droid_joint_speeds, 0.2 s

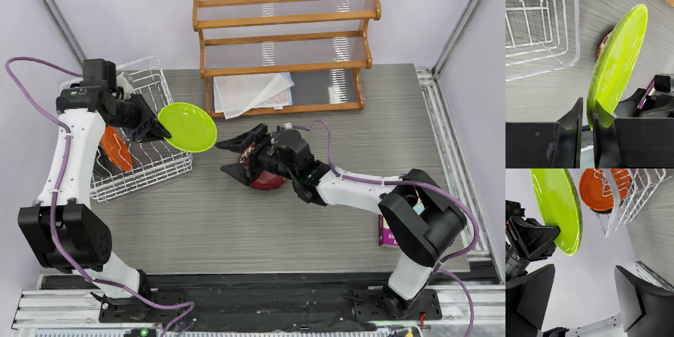R joints 43 99 55 28 -15 101, 314 96 194, 50 83 -26, -37 -7 -93, 63. L joints 3 93 92 -62 23 -31, 359 240 232, 44 -38 -81, 34 -77 54, 7. Camera -154 5 958, 49 3 -87, 0 -100 -4

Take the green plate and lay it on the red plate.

[0.00, 0.00, -0.01, 0.01, 0.00, -0.01, 0.29, 0.00, -0.01, 0.02, -0.01, -0.01, 0.01, 1.00]
